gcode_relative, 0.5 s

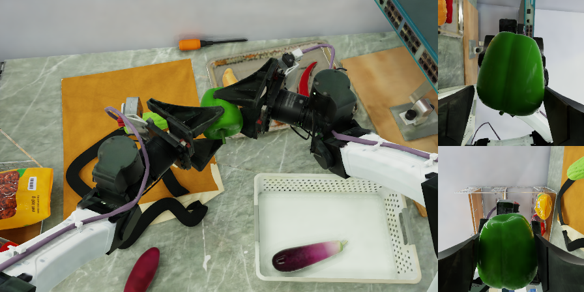R 408 5 225, 46 89 -4, -2 -3 -100, 68. L 364 22 223, 71 -70 -4, 7 1 100, 87. Camera 21 38 804, 46 -3 -89, -8 -100 -1

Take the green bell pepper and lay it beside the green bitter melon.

T1 G91 G1 X1.3 Y-0.1 Z-0.7 A-0.2 B-0.1 C-0.6 S27.2
T2 G91 G1 X0.1 Y-0.2 Z0.1 A0.0 B0.0 C0.0 S46.4
